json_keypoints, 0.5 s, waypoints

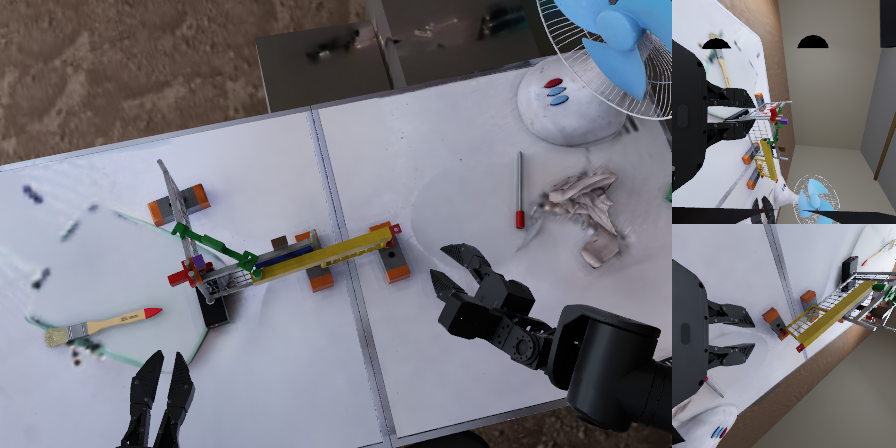R 387 -244 49, 72 16 -68, 60 -63 49, 34. L 358 189 152, 89 -39 -24, -40 -91 -2, 21. Camera 150 21 1112, 32 -11 -94, -33 -94 0
{"right": {"points": [300.5, -263.5, 130.5, 370.7, -227.1, 36.3, 403.0, -261.0, 62.6]}, "left": {"points": [250.7, 235.2, 180.4, 349.3, 169.9, 151.7, 365.8, 207.3, 152.6]}}

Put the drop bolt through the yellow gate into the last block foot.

{"right": {"points": [323.1, -307.5, 146.8, 372.4, -287.5, 36.0, 415.3, -293.0, 66.9]}, "left": {"points": [250.5, 235.0, 180.3, 349.1, 169.5, 151.6, 365.7, 207.2, 152.6]}}
